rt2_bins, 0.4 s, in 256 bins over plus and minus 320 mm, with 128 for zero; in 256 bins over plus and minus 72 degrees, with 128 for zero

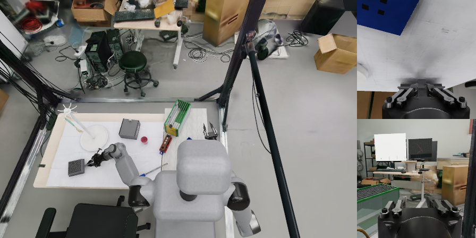R 496 -148 166, 97 24 -9, 24 -97 0, 40. L 233 691 26, -22 84 -49, -97 -25 1, 16. Camera -105 30 1365, 47 1 -88, 1 -100 -1

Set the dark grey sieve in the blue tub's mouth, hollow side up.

0 128 128 128 128 128 128 138 125 132 141 135 127 107 255
